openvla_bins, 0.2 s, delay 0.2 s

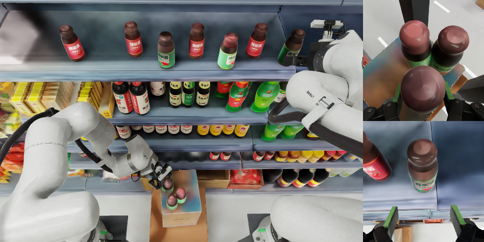R 400 -204 852, -2 -24 97, 100 0 2, 81. L -72 343 1349, 50 76 41, -64 64 -41, 58. Camera 1025, 2 -52 -85

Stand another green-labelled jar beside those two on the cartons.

128 128 128 128 128 128 240 129 129 128 127 130 128 119
